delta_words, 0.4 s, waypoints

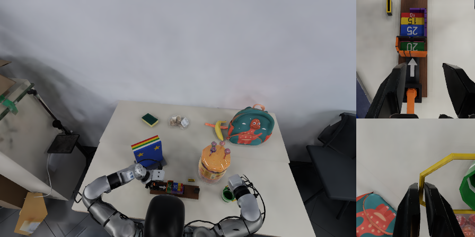R 354 931 327, 50 83 24, -80 55 -25, 5. L -67 908 330, 60 80 -7, -10 -1 -99, 40. Camera 1030, 2 77 64, 100 -3 0

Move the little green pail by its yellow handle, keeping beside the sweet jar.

R left 12 up 11 near 2 tipaway 4 tipright 14 close 5 L right 0 tipaway 0 close 1
